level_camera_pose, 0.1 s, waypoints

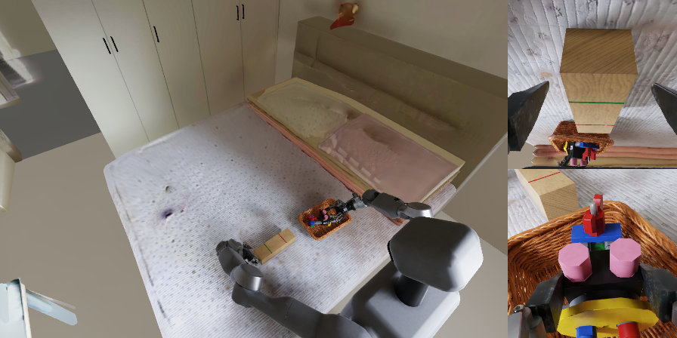R 436 1402 921, -85 52 -11, -13 -1 99, 64. L 12 1408 676, 47 82 33, -58 1 81, 87. Camera 1495, 0 73 69, 100 0 0
R609851480415552489487499599064 L503852419547582533442501581087

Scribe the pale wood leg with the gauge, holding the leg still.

R609852480415551490488500599044 L503852419547582533442500581088
